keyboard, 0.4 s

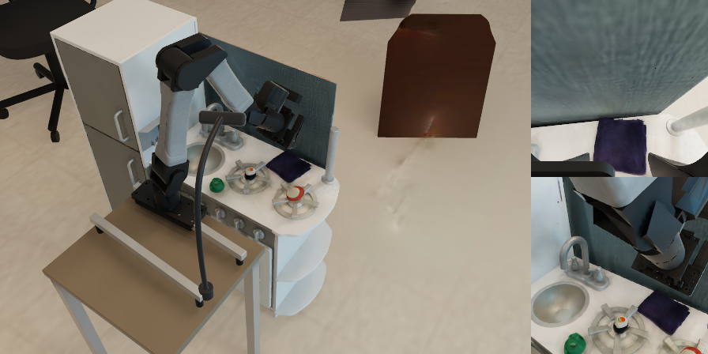R 55 951 1088, 48 67 56, 76 0 -65, 73. Camera 1077, 0 71 70, 100 0 0

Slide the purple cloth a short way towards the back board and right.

esc
